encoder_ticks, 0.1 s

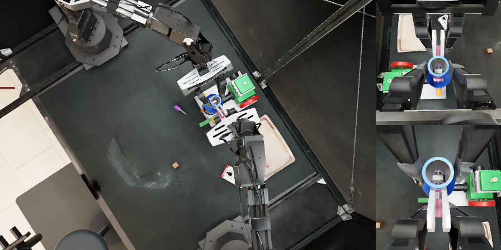R joints -29 7 -4 8 66 154, 208 -33 213, 3 38 -93, 100 -9 0, 15. L joints 34 4 2 -28 55 -129, 211 10 250, -4 -65 -76, -100 7 -1, 32. Camera 92 -31 1059, 2 3 -100, 84 -55 0
1716,2131,2005,2138,2795,3800,15,2436,2090,2075,1732,2676,583,32

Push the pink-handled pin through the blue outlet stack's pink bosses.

1719,2145,1987,2135,2802,3804,0,2436,2090,2075,1732,2676,583,0
